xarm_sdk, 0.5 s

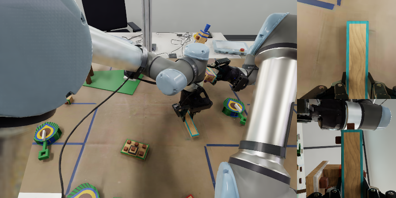R 574 -273 192, -25 91 33, 9 -32 94, 32. L 417 -187 46, 1 -6 -100, -24 97 -6, 32. Camera -67 -31 587, 74 2 -67, 2 -100 -1
right.set_servo_cartesian([574.2, -273.3, 191.6, 70.5, -0.1, -164.8])
right.set_gripper_position(310)
left.set_servo_cartesian([416.9, -187.1, 46.5, -176.7, -0.4, -166.0])
left.set_gripper_position(310)

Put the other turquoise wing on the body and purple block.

right.set_gripper_position(4)
left.set_servo_cartesian([463.2, -183.4, 129.7, -144.6, -2.8, -162.6])
left.set_gripper_position(0)
